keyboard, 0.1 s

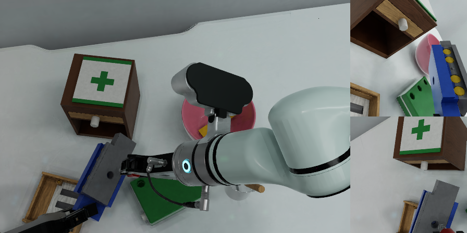R -60 608 201, -57 80 20, 82 57 4, 22. L -146 687 158, 76 45 47, 60 -77 -23, 19. Camera 806, 0 90 43, 100 0 0

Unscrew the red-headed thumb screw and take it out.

R> d1 r1 w1 k6 e9 j1 x22 L> x19
